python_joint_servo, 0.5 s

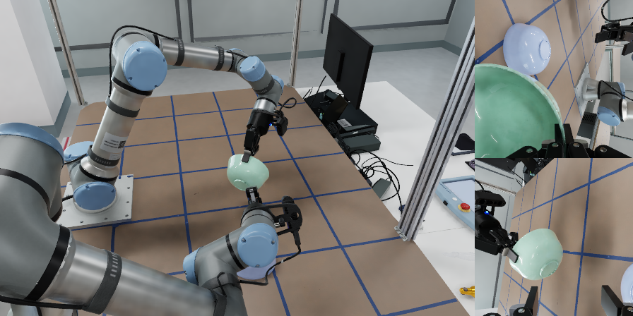R joints 92 -79 123 -161 -34 15, 508 -2 232, 22 84 -50, 14 -53 -84, 64. L joints -74 -119 -77 -127 56 67, 527 228 220, -49 -73 -48, -25 -41 88, 3. Camera 315 -687 915, 16 79 -59, 98 -20 0
right.servo_j([1.598, -1.387, 2.153, -2.804, -0.586, 0.263])
right.gripper.move(0.064)
left.servo_j([-1.290, -2.086, -1.347, -2.220, 0.969, 1.166])
left.gripper.move(0.003)

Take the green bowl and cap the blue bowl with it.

left.servo_j([-1.351, -2.284, -1.334, -2.864, 0.664, 1.798])
left.gripper.move(0.000)
